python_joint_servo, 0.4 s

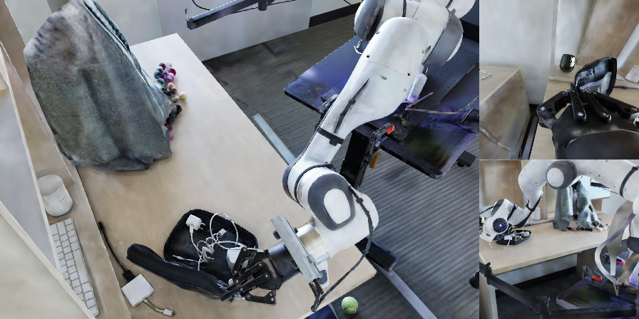R joints 19 65 -9 -67 -119 144 -46, 893 116 115, 91 -33 -24, -31 -94 13, 6. Camera 1096 345 877, -48 -45 -75, -68 73 0
arm.servo_j([0.326, 1.135, -0.164, -1.162, -2.076, 2.507, -0.805])
arm.gripper.move(0.006)

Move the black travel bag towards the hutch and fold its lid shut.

arm.servo_j([0.370, 1.198, -0.186, -1.111, -2.172, 2.372, -0.550])
arm.gripper.move(0.000)
